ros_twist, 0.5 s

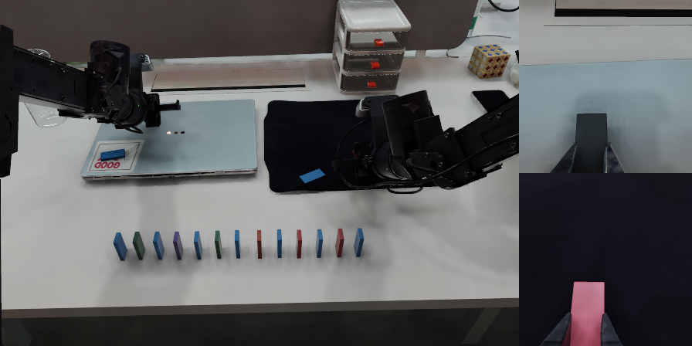R 448 -172 37, 77 13 -62, 12 -99 -6, 19. L 604 233 50, 75 -12 -65, -9 -99 7, 19. Camera -100 35 520, 74 -2 -68, -5 -100 -3

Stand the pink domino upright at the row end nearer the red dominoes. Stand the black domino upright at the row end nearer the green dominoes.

right_twist: {linear: {x: -0.041, y: -0.008, z: 0.073}, angular: {x: 0.38, y: 0.44, z: -0.45}}
right_gripper: {position: 0.000}
left_twist: {linear: {x: -0.100, y: 0.023, z: 0.047}, angular: {x: -0.35, y: 0.44, z: 0.41}}
left_gripper: {position: 0.000}
